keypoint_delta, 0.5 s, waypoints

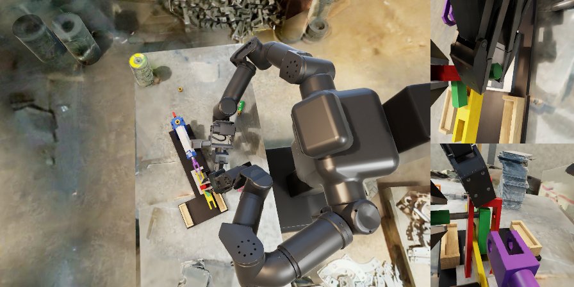R 9 1093 199, -10 45 -88, -20 86 47, 24. L -33 1063 169, -53 85 -3, 40 21 -89, 18. Camera 1220, 0 95 31, 100 0 0

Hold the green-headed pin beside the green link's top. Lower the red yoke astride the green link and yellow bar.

R507499504493503501495495497 L500500499498498502502500494
